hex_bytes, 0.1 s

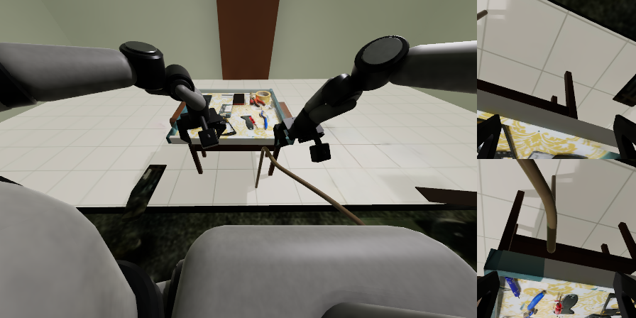R 168 286 348, -11 94 32, -95 -1 -31, 89. L -116 282 363, -6 99 16, -92 1 -39, 89. Base. Camera 373, 0 72 69, 100 0 0

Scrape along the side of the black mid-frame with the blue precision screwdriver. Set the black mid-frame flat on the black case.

80080080080080080002180080080080080080000783E7F0800
